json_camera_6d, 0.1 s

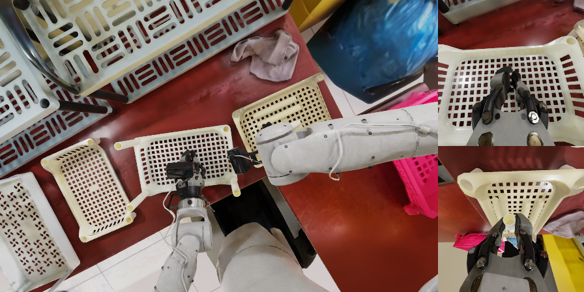R 150 -26 654, 13 -16 98, -39 -91 -9, 20. L -90 25 702, -8 -89 45, 100 -9 0, 0. Camera 733, 0 10 -100
{"right": {"position": [0.150, -0.026, 0.654], "rotation": [-0.911, 0.372, 0.177, -0.392, -0.915, -0.095], "gripper": 0.020}, "left": {"position": [-0.090, 0.025, 0.702], "rotation": [-0.040, -0.453, -0.891, 0.996, -0.091, 0.002], "gripper": 0.000}}

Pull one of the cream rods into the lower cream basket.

{"right": {"position": [0.154, -0.030, 0.661], "rotation": [-0.904, 0.379, 0.199, -0.403, -0.910, -0.095], "gripper": 0.000}, "left": {"position": [-0.090, 0.029, 0.711], "rotation": [-0.042, -0.477, -0.878, 0.996, -0.092, 0.002], "gripper": 0.000}}
